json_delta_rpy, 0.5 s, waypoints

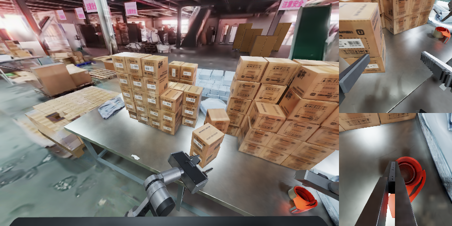R 397 -682 125, 41 -34 -85, -64 -77 0, 0. L 459 -171 223, 50 -74 -46, -83 -56 1, 78. Base. Head 0 36. Camera 141 -1 754, 81 0 -58, 0 -100 0

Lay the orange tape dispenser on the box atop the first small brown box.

{"right": {"position": {"x": 3.9, "y": 0.5, "z": -12.5}, "rotation": {"roll": 0.5, "pitch": -0.3, "yaw": -0.1}, "grip": 0.45}, "left": {"position": {"x": 0.0, "y": -0.2, "z": 0.1}, "grip": 0.83}, "base": {"forward": 0.1, "left": 0.0, "turn_left": 0.0}}
